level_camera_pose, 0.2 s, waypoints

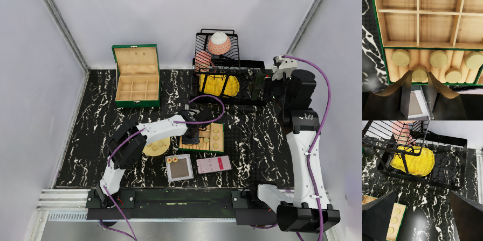R 285 599 499, -16 31 94, 99 2 17, 84. L 28 910 415, 2 94 34, 100 0 -7, 24. Camera 950, -1 86 51, 100 1 0
R571650375484531594599502517084 L507728354502594534600500493024

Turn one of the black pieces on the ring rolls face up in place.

R571650375484531594599502517083 L507727354502594533600500493016
